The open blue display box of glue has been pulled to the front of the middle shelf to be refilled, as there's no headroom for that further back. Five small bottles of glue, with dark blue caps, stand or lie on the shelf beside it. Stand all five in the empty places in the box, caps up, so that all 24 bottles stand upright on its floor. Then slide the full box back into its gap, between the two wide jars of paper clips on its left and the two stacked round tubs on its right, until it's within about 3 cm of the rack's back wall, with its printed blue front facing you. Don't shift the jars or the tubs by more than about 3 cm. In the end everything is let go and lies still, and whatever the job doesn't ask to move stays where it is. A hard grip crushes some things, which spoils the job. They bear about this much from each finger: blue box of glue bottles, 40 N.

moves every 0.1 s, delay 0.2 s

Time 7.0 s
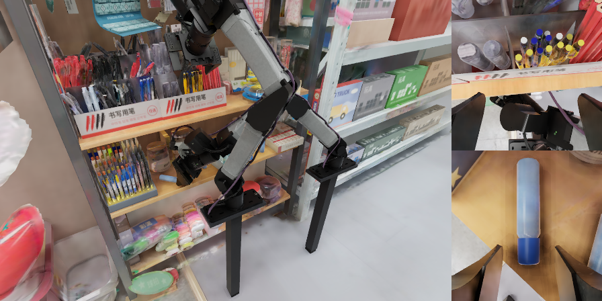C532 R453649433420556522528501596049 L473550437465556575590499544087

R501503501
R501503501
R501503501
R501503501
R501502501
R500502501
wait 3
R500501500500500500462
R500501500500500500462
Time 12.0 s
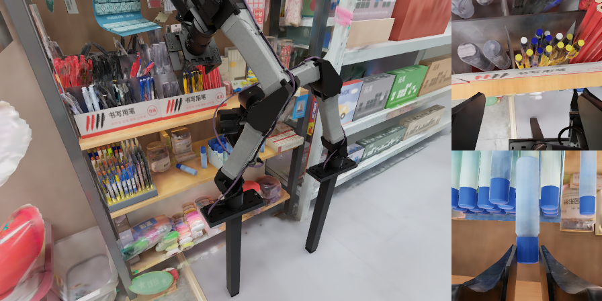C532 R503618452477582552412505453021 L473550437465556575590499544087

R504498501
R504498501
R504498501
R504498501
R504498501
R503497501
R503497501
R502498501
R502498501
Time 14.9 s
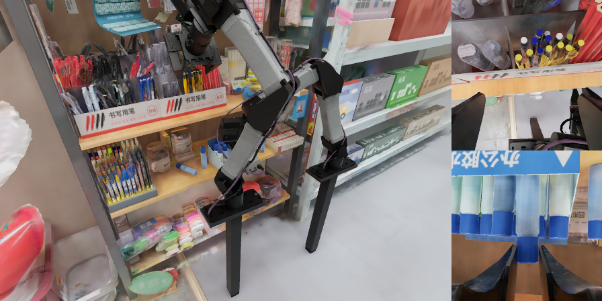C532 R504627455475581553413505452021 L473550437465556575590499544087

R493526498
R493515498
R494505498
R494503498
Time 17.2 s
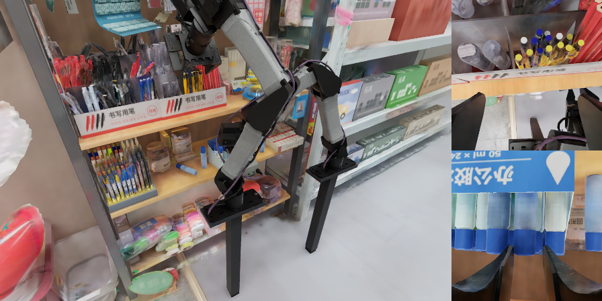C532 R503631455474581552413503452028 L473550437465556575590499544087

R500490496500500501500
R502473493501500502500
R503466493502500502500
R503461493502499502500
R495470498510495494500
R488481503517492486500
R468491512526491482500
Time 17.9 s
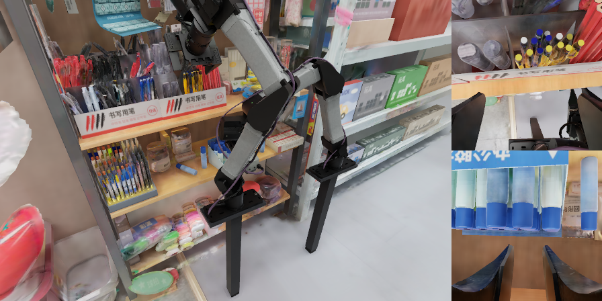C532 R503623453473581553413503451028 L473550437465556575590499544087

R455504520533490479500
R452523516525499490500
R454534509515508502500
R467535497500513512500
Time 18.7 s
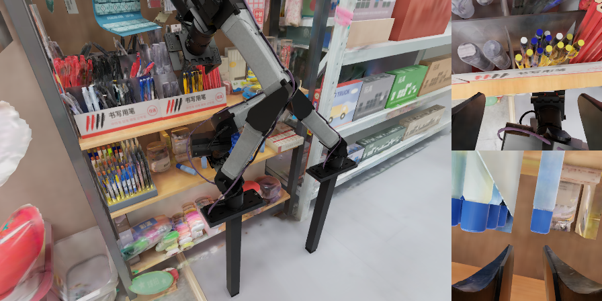C532 R482627454477568569411514456028 L473550437465556575590499544087

R489553491486504499500
R493529495493501499500
R496505499497502502500
R496497500499502504500
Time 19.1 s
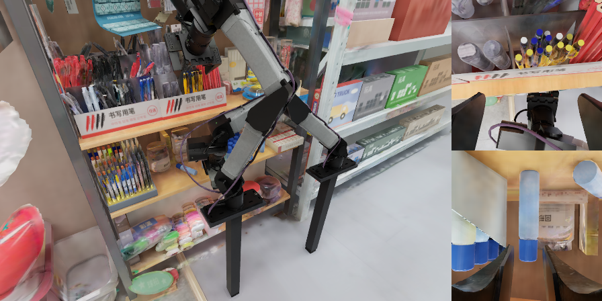C532 R480636450477576560407502463028 L473550437465556575590499544087

R496497500499502504500
R496498500499502503500
R496498500499501503500
R496498500499501503500
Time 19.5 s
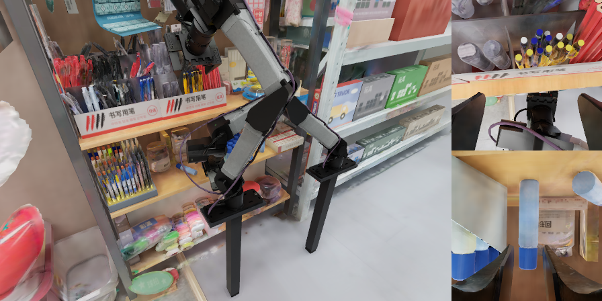C532 R480637450478577560407502464028 L473550437465556575590499544087

R496498500
R496498500
R496498501
R496498500
R496498500
R496498500
R496498501
R496498501
R493485512502500505520
R489471523504499507520
R485465527504500508513
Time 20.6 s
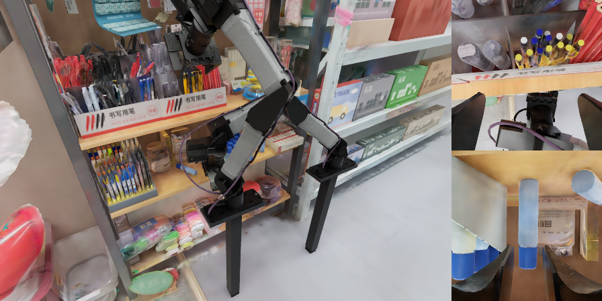C532 R480637450478577560407501464031 L473550437465556575590499544087

R483464528503500508500
R485475519501499506500
R487485510499498505500
R495502502500498500500
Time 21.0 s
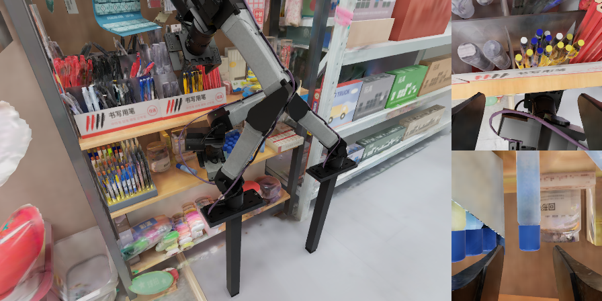C532 R477630457475575561406497466047 L473550437465556575590499544087

R501514498500499497500
R501514498
R501513498
R501513499
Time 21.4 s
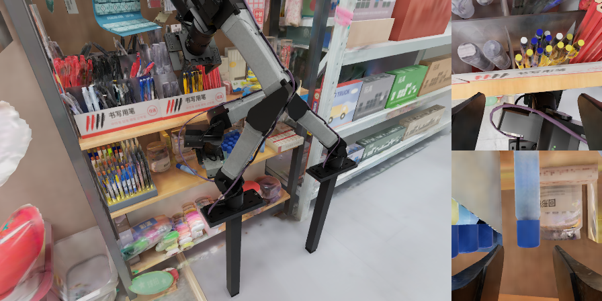C532 R476629459475575561406497465047 L473550437465556575590499544087

R501513499
R501513499500499497500
R501513499
R501513499
R501513499
R501513499
R501513499
R501513499
R500511499
R499509499
R498508499
R498508498
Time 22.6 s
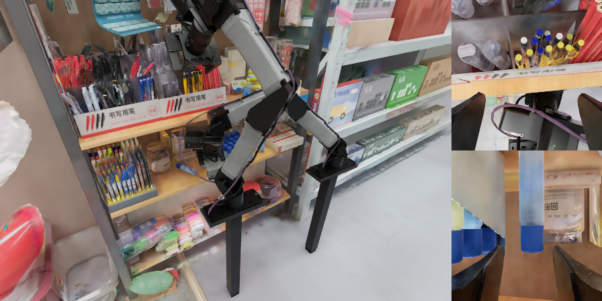C532 R477631459476575561406499465047 L473550437465556575590499544087

R498508498
R498508499
R498508499
R498508499
R498508499
R498508499
R498508499
R498508498
R499519493498499496500
R499531488497498493500
R499530489497499493500
R499522491497499495500
R499508492498499498500
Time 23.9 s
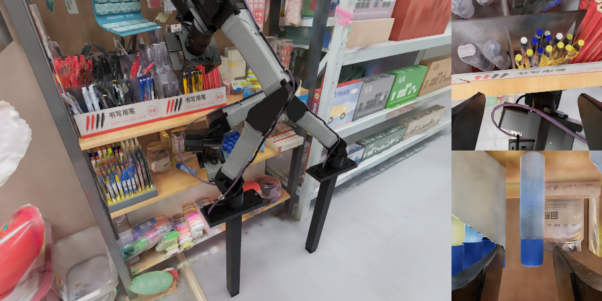C532 R477634459478576561406500465047 L473550437465556575590499544087

R499501493
R498487499500500502500
R498473504501501505500
R498474504501501505500
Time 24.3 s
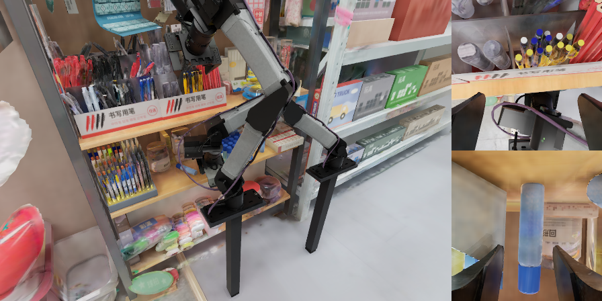C532 R477640458481578559407504465047 L473550437465556575590499544087

R498474503501501505500
R498475502501500504500
R498475502501500505500
R498475501501500505500
R498475501501500504500
R498475501501500504500
R498476502501500504500
R498475502501500504500
R498475502501500504500
R498475501501500504500
R498475501501500504500
R498475501501500504500
R500500500500500500500
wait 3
R499490500501501502500
R497474499504502505500
R496465499505502506500
R497468501505503505500
R501478501504502503500
R504487500503502501500
R504491500
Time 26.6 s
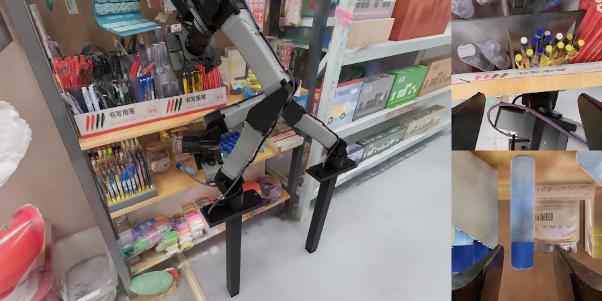C532 R475634458478576561406500466047 L473550437465556575590499544087

R504491500
R503491500
R502491499
R502491500
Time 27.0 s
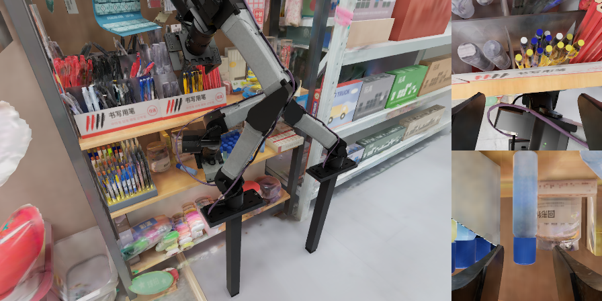C532 R476633458478576562406501466047 L473550437465556575590499544087

R502491500
R502491499
R502491499
R502491500
R502491499
R502491499
R502491499502501501464
R502491499502501501464
R502491499502501501477
R501491499502500501491
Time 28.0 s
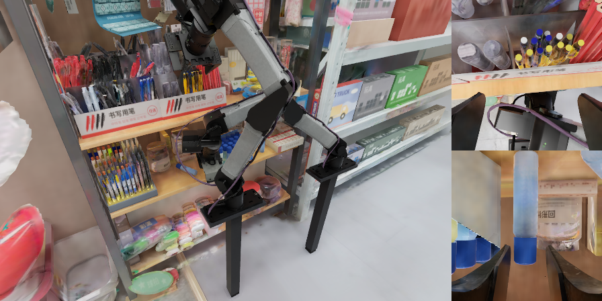C532 R476633458479576562406501466027 L473550437465556575590499544087

R501491499502500501491
R501491500502500502491
R503472497499498501490
R506453494497496499490
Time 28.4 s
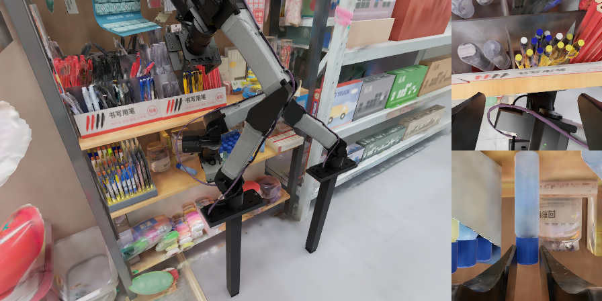C532 R476633458479576562406501466021 L473550437465556575590499544087

R509445494493488494490
R511444496488480489490
R517458491483477490490
R521475486480478492490
R525491486481485494490
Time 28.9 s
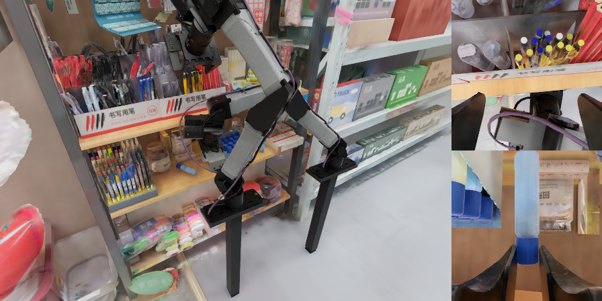C532 R477622456477579556409502459021 L473550437465556575590499544087

R522496484482491498490
R525496479484496502490
R531492475485499505490
R542489483491504510490
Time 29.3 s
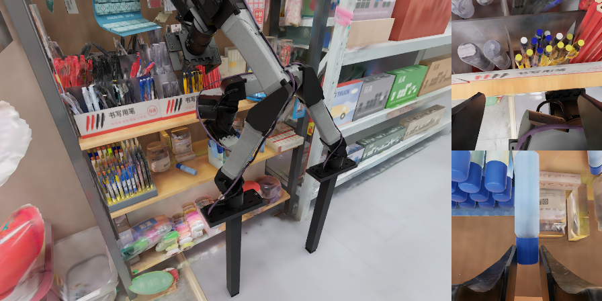C532 R487615453477590538417502445021 L473550437465556575590499544087

R549486490495508514490
R550487505505513519490
R544485521513516523490
R530490530517516523490
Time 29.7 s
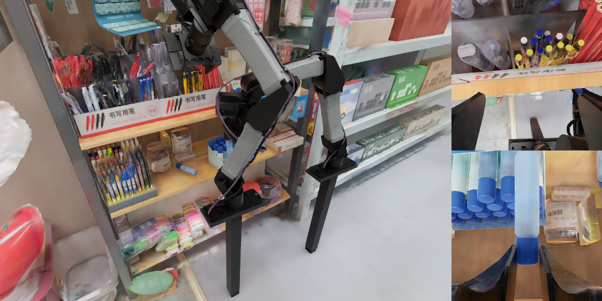C532 R505614450476591533415497447021 L473550437465556575590499544087

R520494533518514521490
R506499534514512516490
R498503534511510512490
R491509526506507505490
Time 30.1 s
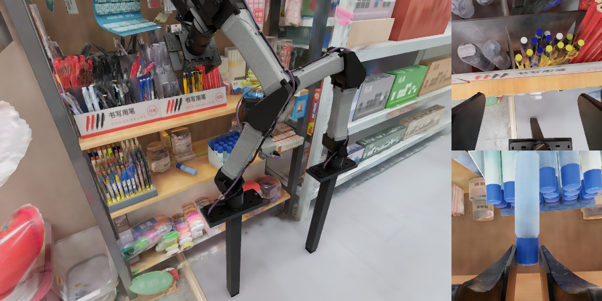C532 R519614458470581550410494456021 L473550437465556575590499544087

R488517520504504499490
R490512507501501498490
R493505497499499499490
R494497496
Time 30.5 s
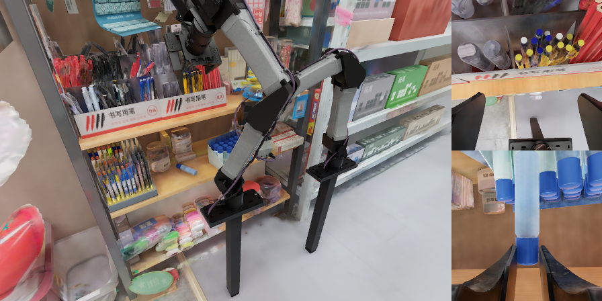C532 R519617465471577557408494462021 L473550437465556575590499544087

R494496496498499503490
R493495498498500504490
R493496498498500504490
R493496498498500504490
R493496498498499503490
R493496498498499503490
R493496498498500504490
R493496498498500504490
R493496498498500503490
R493496498498500503490
R493495498498500504490
R494496498498500503490
R494496498499499503490
R480500500496498506490
R466504502494497510490
R471518502495498508490
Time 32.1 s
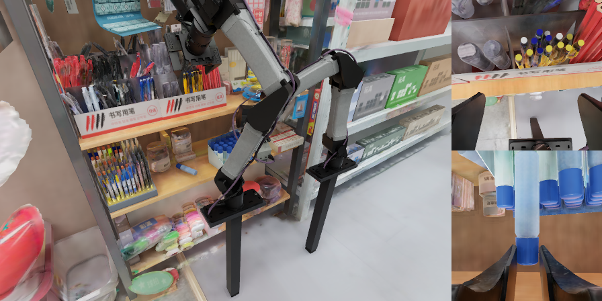C532 R518618465473577557408495462021 L473550437465556575590499544087

R480531503497499505490
R489537501
R495540501
R494535501498500501490
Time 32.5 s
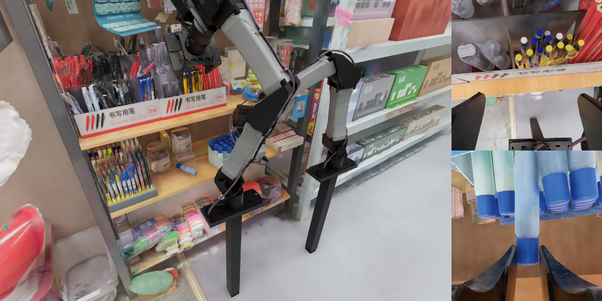C532 R513620465468577554409489461021 L473550437465556575590499544087

R493531500
R494525501499500501490
R497522501
R498511500
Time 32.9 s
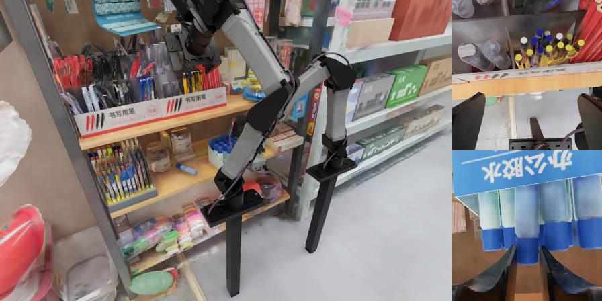C532 R514631465469578554409491460021 L473550437465556575590499544087

R499502499501500501490
hold
hold
R498501502
